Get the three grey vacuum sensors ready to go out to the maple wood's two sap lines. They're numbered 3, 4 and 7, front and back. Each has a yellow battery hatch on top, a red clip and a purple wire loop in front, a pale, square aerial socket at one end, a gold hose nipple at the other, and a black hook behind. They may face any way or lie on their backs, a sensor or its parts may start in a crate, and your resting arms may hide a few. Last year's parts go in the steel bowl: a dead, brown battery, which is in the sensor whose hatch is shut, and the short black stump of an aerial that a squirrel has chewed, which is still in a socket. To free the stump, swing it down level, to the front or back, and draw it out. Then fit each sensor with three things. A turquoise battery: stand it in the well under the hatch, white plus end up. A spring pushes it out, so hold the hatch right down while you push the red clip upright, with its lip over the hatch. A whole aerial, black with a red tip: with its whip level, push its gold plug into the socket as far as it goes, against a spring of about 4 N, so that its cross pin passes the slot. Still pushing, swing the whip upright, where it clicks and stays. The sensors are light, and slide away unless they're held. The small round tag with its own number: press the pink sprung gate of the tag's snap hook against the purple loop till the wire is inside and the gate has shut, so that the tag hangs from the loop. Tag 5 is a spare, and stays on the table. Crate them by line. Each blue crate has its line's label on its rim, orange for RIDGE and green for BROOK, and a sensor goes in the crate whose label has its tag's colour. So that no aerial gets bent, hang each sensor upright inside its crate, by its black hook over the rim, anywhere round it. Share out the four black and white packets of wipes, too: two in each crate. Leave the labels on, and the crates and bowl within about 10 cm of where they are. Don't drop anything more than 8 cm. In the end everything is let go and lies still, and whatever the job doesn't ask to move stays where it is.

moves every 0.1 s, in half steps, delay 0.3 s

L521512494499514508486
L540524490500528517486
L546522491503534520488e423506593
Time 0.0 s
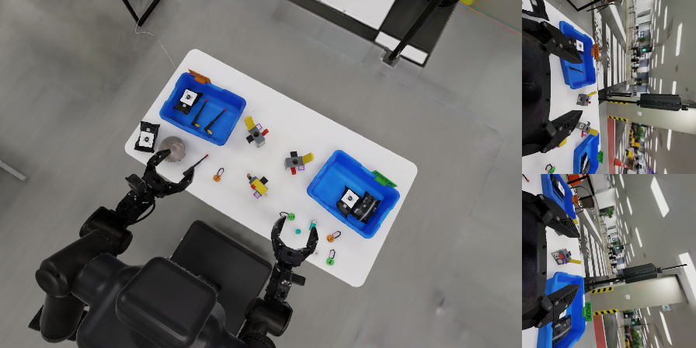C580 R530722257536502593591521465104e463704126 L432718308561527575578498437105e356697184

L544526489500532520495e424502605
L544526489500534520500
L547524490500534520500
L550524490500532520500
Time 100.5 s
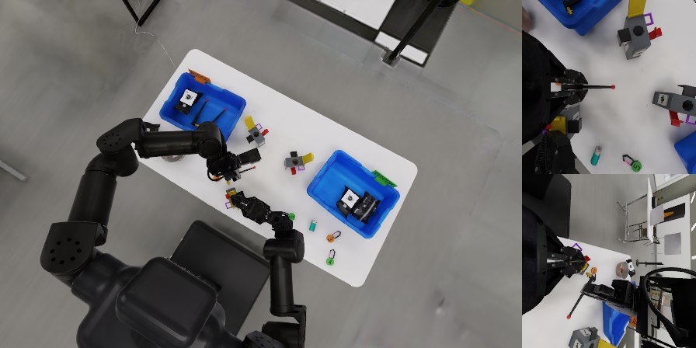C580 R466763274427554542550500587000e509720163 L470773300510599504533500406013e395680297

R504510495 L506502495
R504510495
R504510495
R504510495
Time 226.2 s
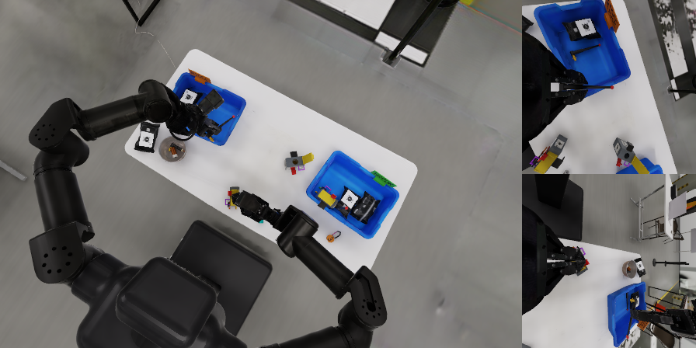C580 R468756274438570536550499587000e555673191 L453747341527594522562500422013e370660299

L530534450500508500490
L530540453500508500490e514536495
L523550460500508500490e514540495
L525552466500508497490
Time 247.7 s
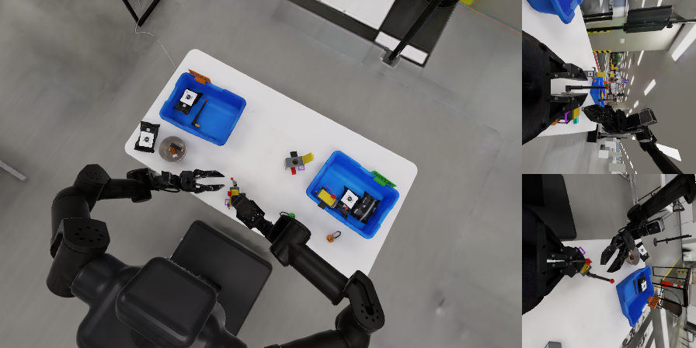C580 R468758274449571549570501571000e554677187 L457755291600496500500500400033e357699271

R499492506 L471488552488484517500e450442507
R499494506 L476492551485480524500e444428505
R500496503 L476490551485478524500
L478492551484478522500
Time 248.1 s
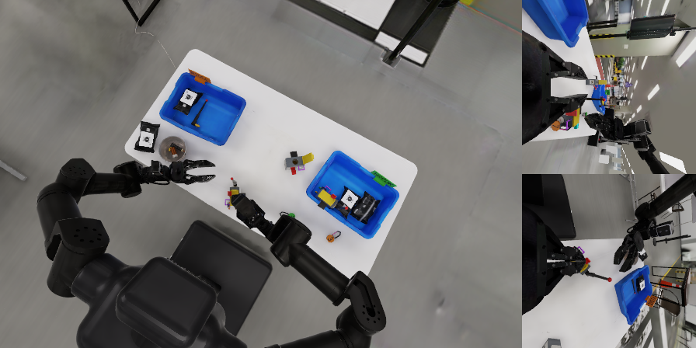C580 R468757274449571549570501571000e555676187 L449752302600503506507496400036e350690274

L480492553482478523500
L478492554484478525500
L481494554485478524500
L484496555485478524500
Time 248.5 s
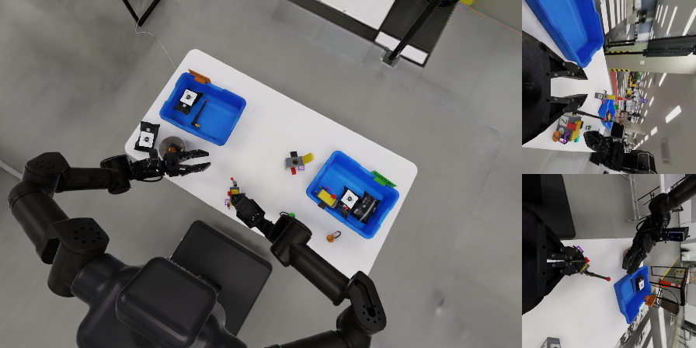C580 R468756274449570550570500571000e555676187 L444752314595523522525488404036e340676275

L484496555485478524500
L482494556487478522500
L482500556485478524500
L484502555485478524500
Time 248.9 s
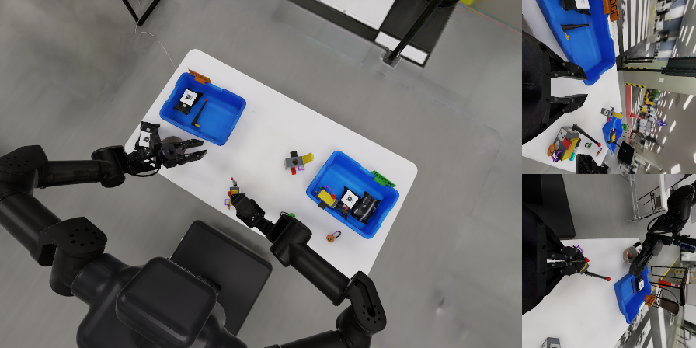C580 R468756274449570550570500571000e555676187 L438752326583544534544483412036e336664275

L485500556487478522500
L485502556485480524500
L488506557485480524500
L487506562487478522500
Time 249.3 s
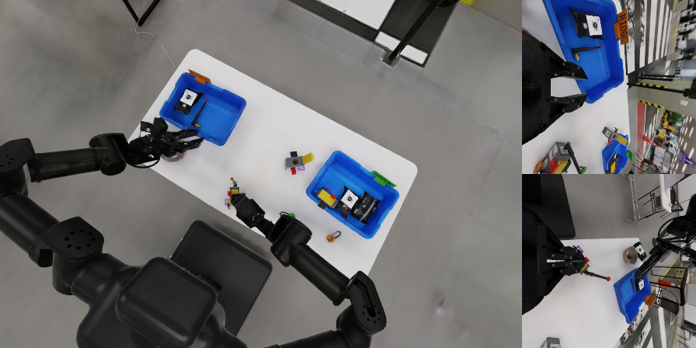C580 R468756274449570550570500571000e555676187 L433754338567562541562484423036e336660277

L486512558487478522500
L486514558485476524500
L486518555485476524500
L489520556487478522500
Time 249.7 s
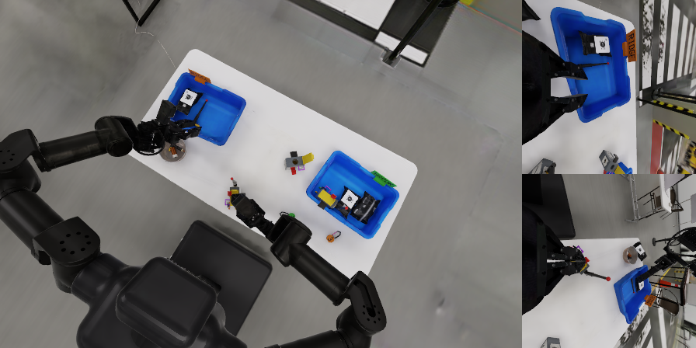C580 R468756274449570550570500571000e555676187 L429757350547578542576489436036e341662282

L489526548489484516500e559538528
L492526539493490510500e547532520
L486530528493492508500
L495518514496496505500
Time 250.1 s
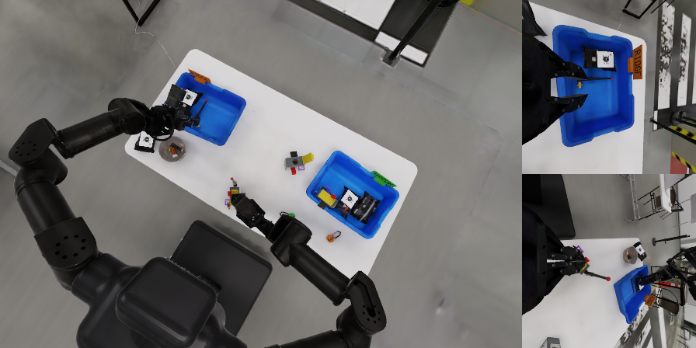C580 R468756274449570550570500571000e555676187 L425762361526588540587497450036e352668289

L498516507
L498520504
L496522505
L498520504
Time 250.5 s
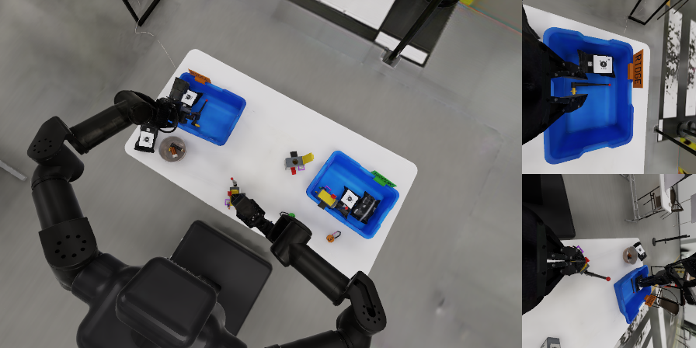C580 R468756274449570550570500571000e555676187 L424766367519590539589500454036e359672292

L498518501
L498518501
L498518501
L498518501
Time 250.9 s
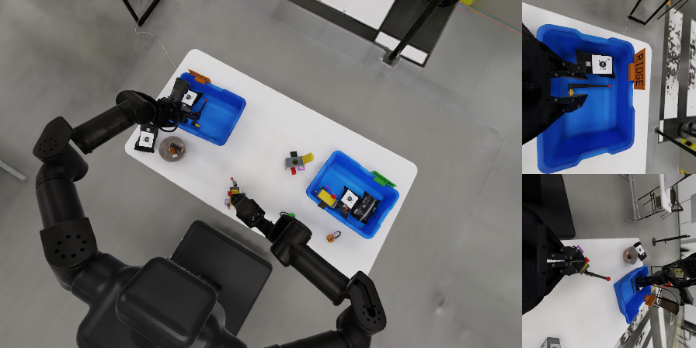C580 R468756274449570550570500571000e555676187 L423769368519590539589500454036e361673292

L499512498
L499506496
L501504494
L501504494
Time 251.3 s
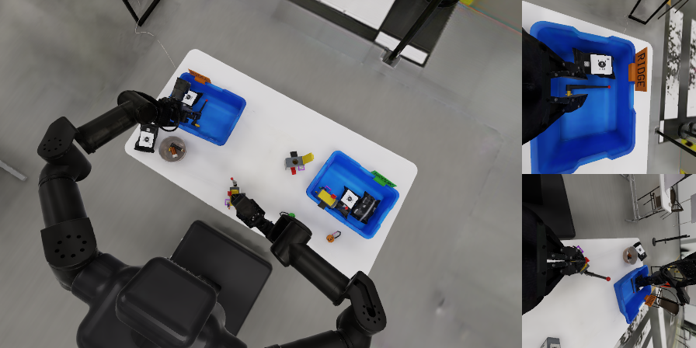C580 R468756274449570550570500571000e555676187 L423771370519590538589501454036e363674293

L501504494
L501504494
L500502497
hold
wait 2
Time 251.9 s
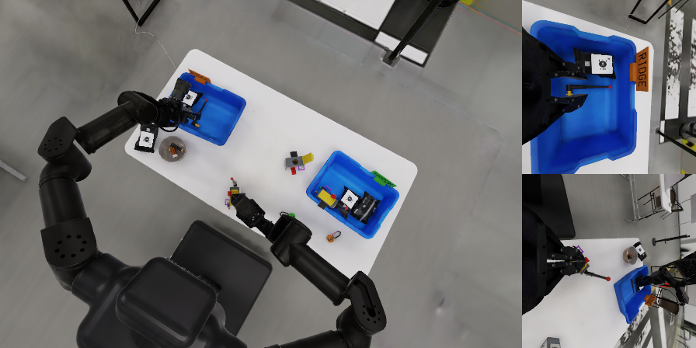C580 R468756274449570550570500571000e555676187 L423772369519590538589500454036e363675293

L501516502
L502528503
L500524500
L498518501
L498518504
L501520502
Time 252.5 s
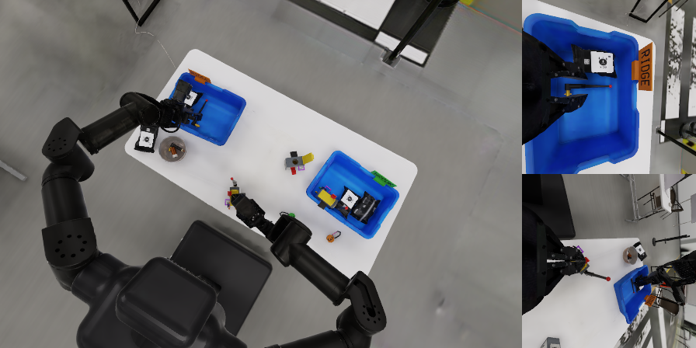C580 R468756274449570550570500571000e555676187 L424775369519591538589500454036e364676293

L500516503
L500510503500498500500
L498512501
L500514503
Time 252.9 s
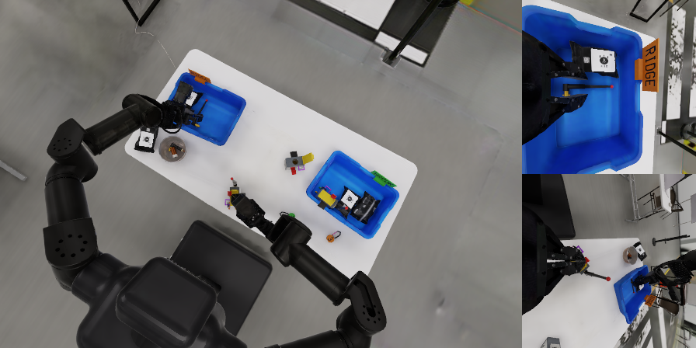C580 R468756274449570550570500571000e555676187 L424779370519590538589500454036e366678293

L500514503
L500508503500500500464
L500502500500500500464
L498500501501500502475
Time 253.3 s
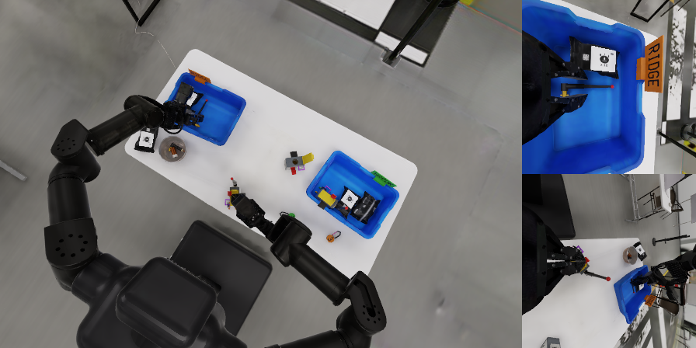C580 R468756274449570550570500571000e555676187 L424781370519591538589500455036e367678293

L496502501501500502489
L497502500501500502489
L497502500498500501489
L497502500
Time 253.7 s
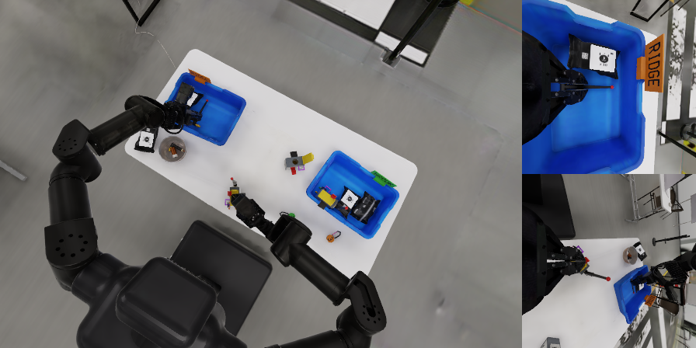C580 R468756274449570550570500571000e555676187 L424781370519590538589500455013e368679293

hold
hold
hold
hold
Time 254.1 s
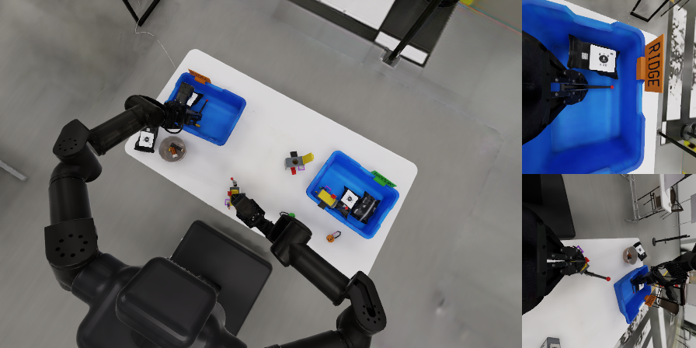C580 R468756274449570550570500571000e555676187 L424781371519590538589500455013e368678293

hold
L499466498
L500430497
L518394497503502498490
L530382487504506495490
L541396472504522495490
L544410465503536498490
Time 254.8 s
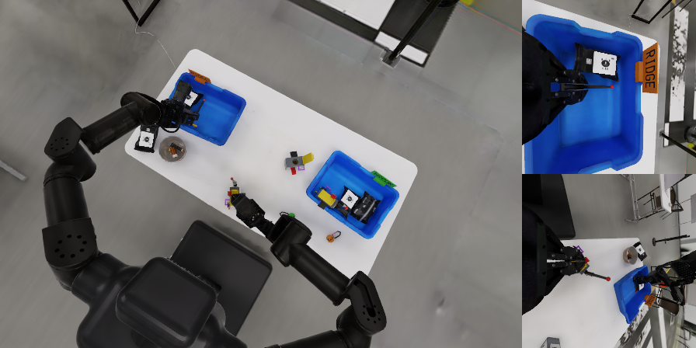C580 R468756274449570550570500571000e555676187 L422774369517592537589502455013e364675293

L548430457502536496490
L546440461502532496490e488488497
L545456454502532499490e493496498
L550462453502530496490
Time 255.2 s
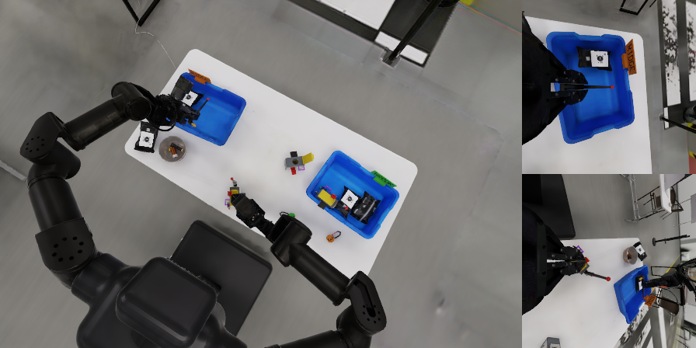C580 R468756274449570550570500571000e555676187 L429756361524591533580501440013e358668293

L548472447500530497490
L547476450503530498490
L549486446500530497490
L548492444500530497490
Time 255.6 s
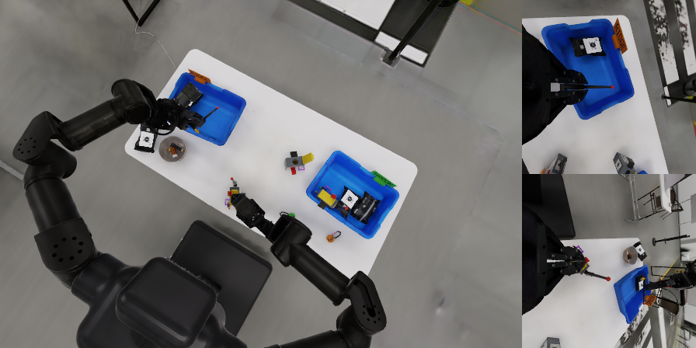C580 R468756274449570550570500571000e555676187 L437749351531591527564500423013e357666293

L549498446502530499490
L550504443500532497490
L548512444500532497490
L546518448500530497490
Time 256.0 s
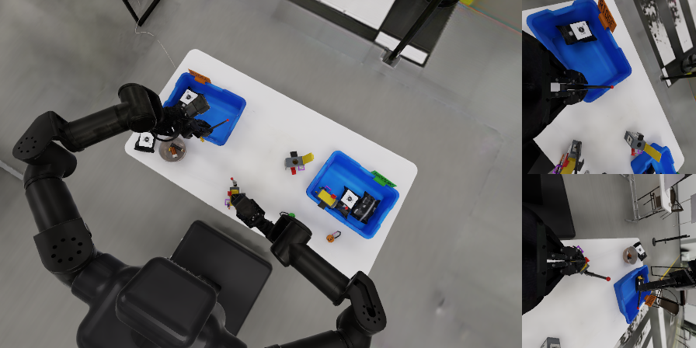C580 R468756274449570550570500571000e555676187 L445748340536591520546501411013e358666293

L546526448500530497490
L542532453500530497490e518526501
L538540454499530498490e520530500
L536546458499530498490
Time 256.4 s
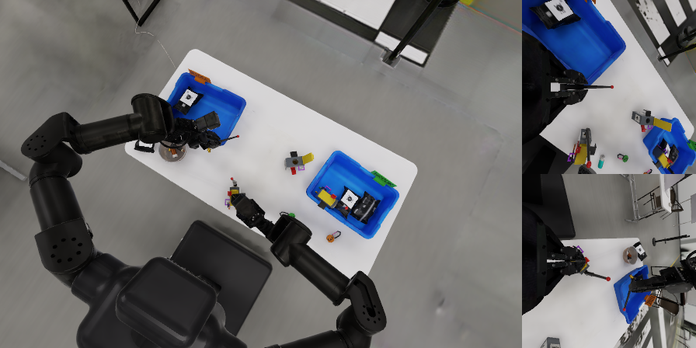C580 R468756274449570550570500571000e555676187 L454752329540591511526500403013e361668294

L527548470500522497490
L518544477500512497490
L512536483499508498490
L512516489
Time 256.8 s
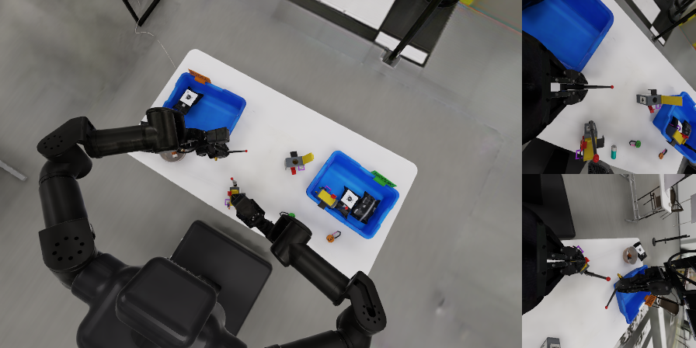C580 R468756274449570550570500571000e555676187 L460761320542591502505500400013e365673294

L509512496
L510514497
L509518496
L508514497
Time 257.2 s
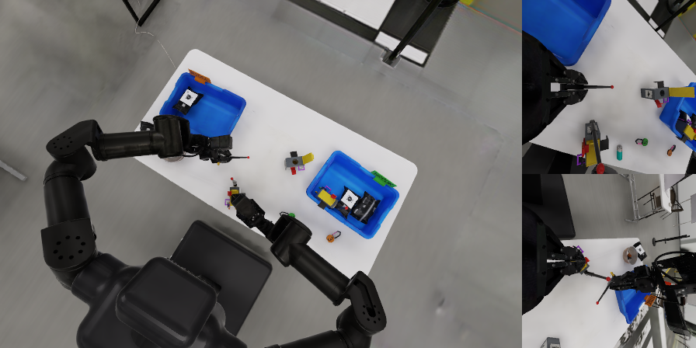C580 R468756274449570550570500571000e555676187 L462768317542591500500500400013e366676294

L509510498
L509508498
L509508498
L509508498
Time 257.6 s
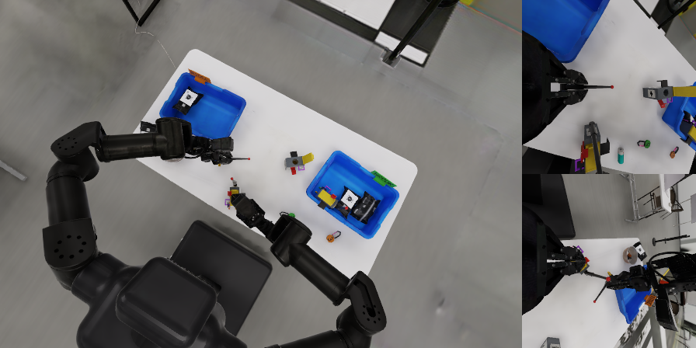C580 R468756274449570550570500571000e555676187 L462772317542591500500500400013e367678293

L509504498
L508498501
L507494502
L508494501
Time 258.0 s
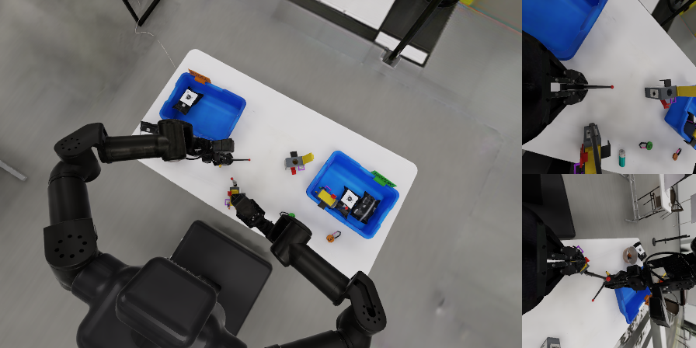C580 R468756274449570550570500571000e555676187 L462775316542591500500500400013e368679293

L507494500
L507494500
L506494501
L506494501
L503496500
hold
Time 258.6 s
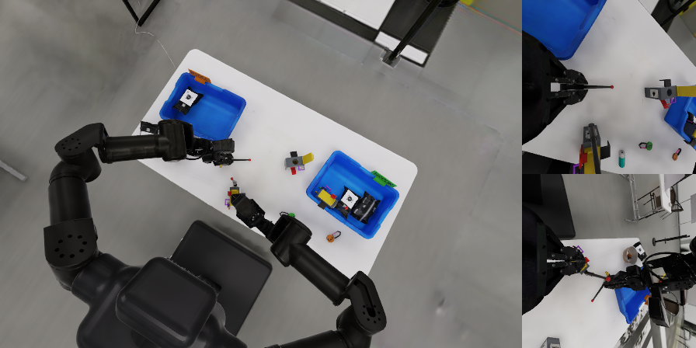C580 R468756274449570550570500571000e555676187 L463775316542591500500500400013e368679293

hold
hold
hold
L501512502501502502490
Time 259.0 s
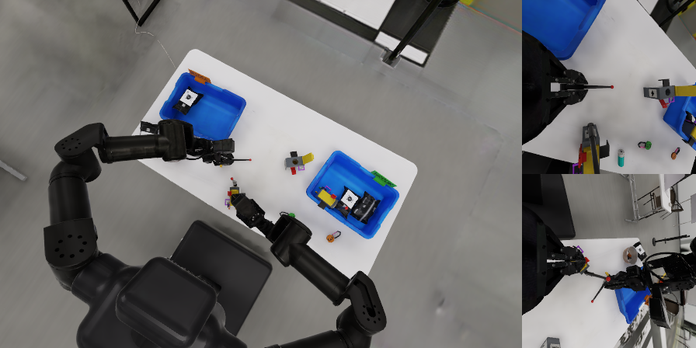C580 R468756274449570550570500571000e555676187 L463775316542591500500500400013e368679293

L501520502
L498526497
L495524496
L495522496497502502490
L498516497
L497514500
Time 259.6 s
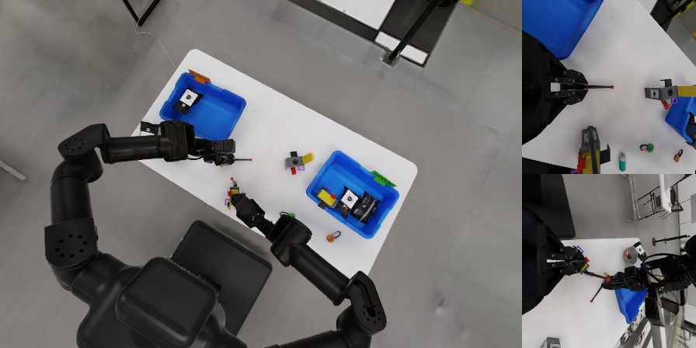C580 R468756274449570550570500571000e555676187 L464777317542591500499501400013e369680293

L500516500
L498518497
L496512495500500503514
L496508498500500503510
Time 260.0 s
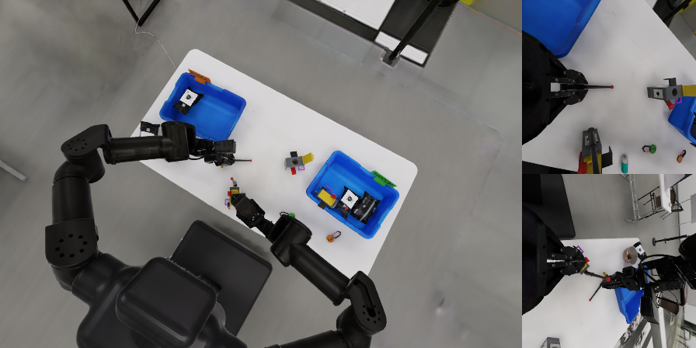C580 R468756274449570550570500571000e555676187 L464780317542591499498500400013e370681293

L497506500500500500507
L497504500
L494504499
L496504498
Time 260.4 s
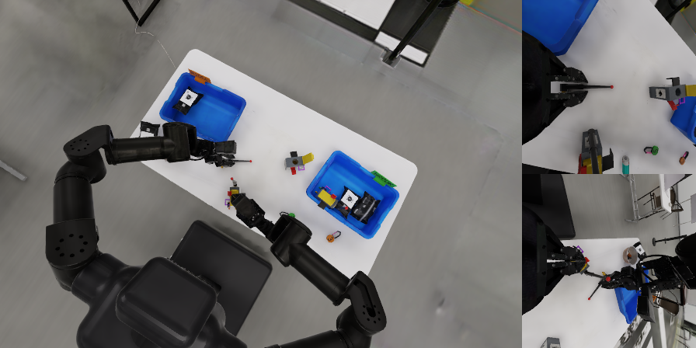C580 R468756274449570550570500571000e555676187 L464781317542591499498500400020e371682293

L496504498
L497504500
L499502498
hold
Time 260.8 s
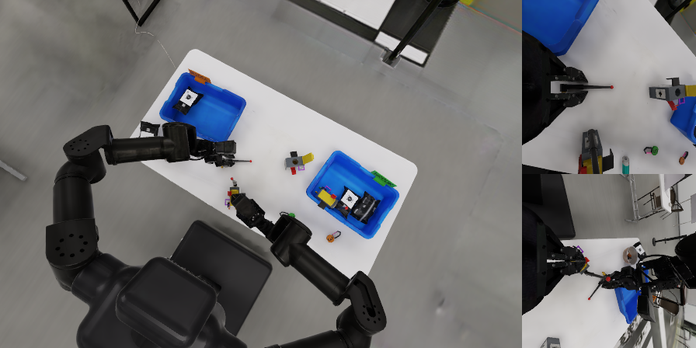C580 R468756274449570550570500571000e555676187 L464782317542591499498500400021e371682293

hold
hold
L494470499
L488442501
L486412511502498499500
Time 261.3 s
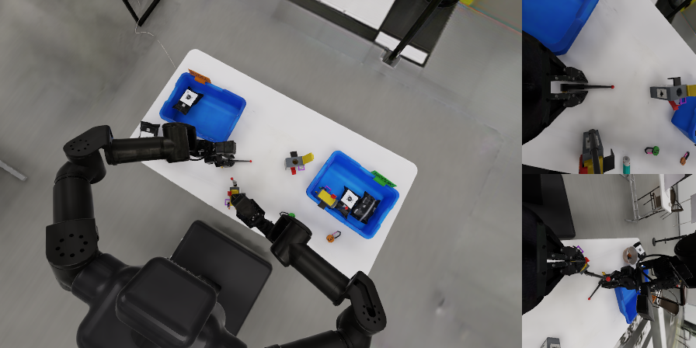C580 R468756274449570550570500571000e555676187 L463782317542591499498500400021e370681293

L482400509
L464428515503486498500
L446462518503474498500
L431488512500472500500
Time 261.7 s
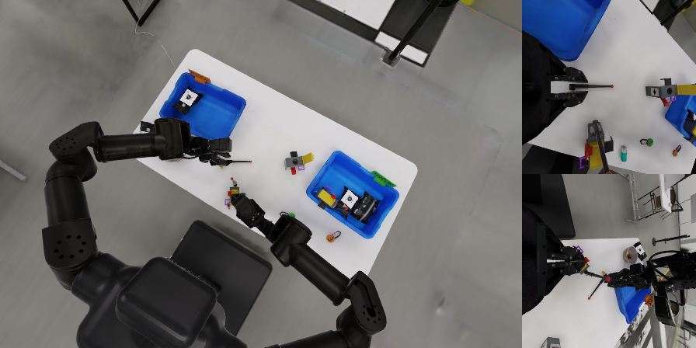C580 R468756274449570550570500571000e555676187 L459770316541591498499499400021e365676293

L435490514500474500500e446490471
L436492515502472499540e450488470
L435494514502472499540
L432496513500472500540
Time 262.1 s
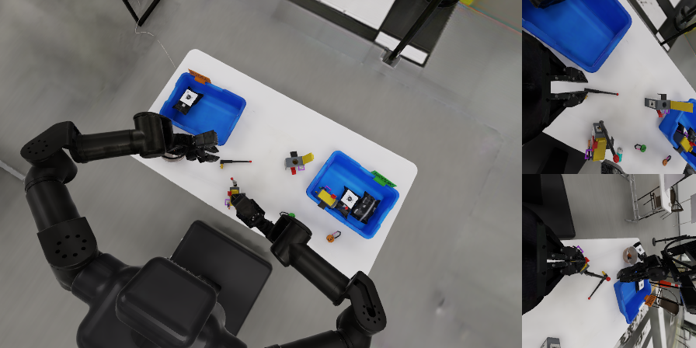C580 R468756274449570550570500571000e555676187 L448763319541591507516500401021e354670289

L434496515500472500540
L434498515502472499538
L434498515502472499527
L432500513500472500513
